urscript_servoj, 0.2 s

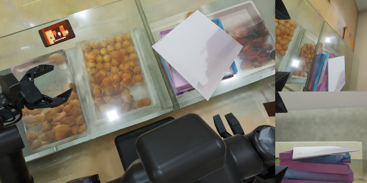R joints 106 -21 1 -144 -100 -16 61, 104 -261 207, 100 6 0, 0 0 -100, 103. L joints -3 48 24 -132 24 56 -77, 400 235 269, 32 -79 -53, -93 -38 0, 103. Camera 156 50 955, 16 -6 -99, -33 -94 0
servoj([1.8521, -0.3709, 0.0126, -2.5067, -1.7507, -0.2826, 1.0596]) # right
rq_move(0) # right
servoj([-0.0563, 0.8453, 0.4233, -2.3020, 0.4247, 0.9776, -1.3396]) # left
rq_move(0) # left

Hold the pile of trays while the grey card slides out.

halt
